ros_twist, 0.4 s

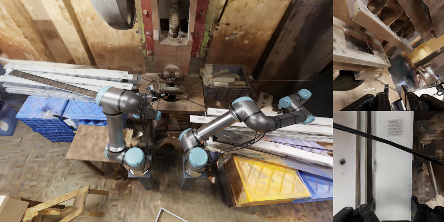R 403 -955 54, 0 -2 -100, 99 -11 0, 69. L 526 -7 195, 44 -82 -38, -40 -55 73, 27. Camera -330 -10 1208, 57 1 -82, 1 -100 -1

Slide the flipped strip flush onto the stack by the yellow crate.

right_twist: {linear: {x: 0.000, y: 0.000, z: 0.023}, angular: {x: 0.00, y: 0.00, z: 0.00}}
right_gripper: {position: 0.083}
left_twist: {linear: {x: 0.078, y: 0.288, z: -0.023}, angular: {x: -0.55, y: 1.26, z: 1.22}}
left_gripper: {position: 0.005}
